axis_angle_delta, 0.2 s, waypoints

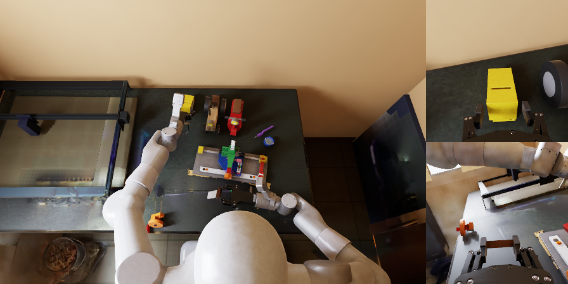R 315 20 108, 16 99 5, 97 -15 -18, 38. L 727 186 61, 85 -16 -50, -18 -98 0, 59. Camera 36 52 1191, 42 0 -91, 0 -100 0

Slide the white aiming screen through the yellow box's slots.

right position: 0.0 0.0 0.0; rotation: 0.44 -0.17 -0.88 0.1; gripper: 0.0
left position: 0.7 -0.1 -0.2; rotation: 0.76 -0.49 -0.42 0.6; gripper: 6.0
